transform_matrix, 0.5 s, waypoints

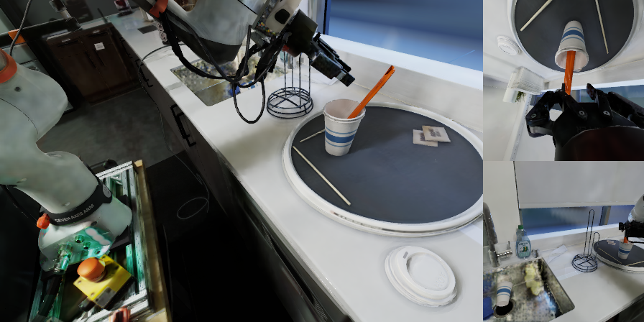R 644 -111 216, 59 -49 -64, 58 81 -9, 53. Camera 271 -492 464, 19 71 -68, 91 -39 -16
matrix: -0.564 0.577 0.591 0.644 0.314 0.811 -0.493 -0.111 -0.764 -0.092 -0.639 0.216; gripper: 0.053

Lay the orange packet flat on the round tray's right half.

matrix: -0.433 0.669 0.604 0.645 0.315 0.740 -0.594 -0.127 -0.844 -0.067 -0.531 0.217
